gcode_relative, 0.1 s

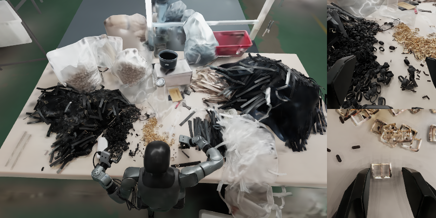R 266 -122 13, 7 65 -76, 99 -12 -2, 36. L 158 281 149, 90 -34 -27, -35 -94 0, 82. Camera -153 -23 1159, 52 3 -85, 6 -100 1

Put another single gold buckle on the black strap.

T1 G91 G1 X-0.2 Y0.4 Z-1.7 A0.0 B0.0 C0.0 S36.8
